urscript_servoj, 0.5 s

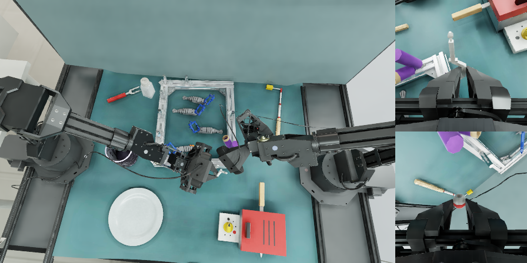R joints 4 -5 31 -35 75 -26, 99 -190 158, 56 -11 -82, 65 68 34, 19. L joints -3 19 22 24 -3 -6, -41 -69 90, -9 -77 -63, -94 27 -20, 6. Camera -175 -21 802, 36 2 -93, 7 -100 1
servoj([0.0717, -0.0820, 0.5361, -0.6180, 1.3127, -0.4502]) # right
rq_move(188) # right
servoj([-0.0484, 0.3285, 0.3904, 0.4246, -0.0545, -0.1108]) # left
rq_move(233) # left

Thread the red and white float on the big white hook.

servoj([0.2972, -0.0048, 0.4622, -0.8763, 1.5019, -0.4866]) # right
rq_move(242) # right
servoj([0.0012, 0.2955, 0.5008, 0.0464, -0.4546, 0.0249]) # left
rq_move(255) # left
